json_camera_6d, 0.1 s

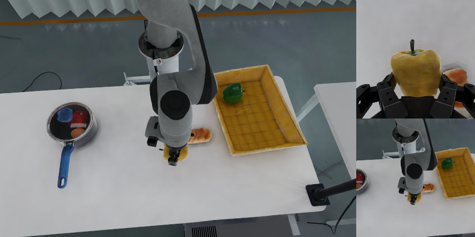R -6 115 825, 0 45 89, 20 -87 45, 65. Camera 882, 0 -46 -89
{"arm": {"position": [-0.006, 0.115, 0.825], "rotation": [-0.980, -0.177, 0.093, 0.200, -0.873, 0.445], "gripper": 0.065}}

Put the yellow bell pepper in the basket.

{"arm": {"position": [0.026, 0.101, 0.825], "rotation": [-0.981, -0.171, 0.089, 0.192, -0.874, 0.446], "gripper": 0.025}}
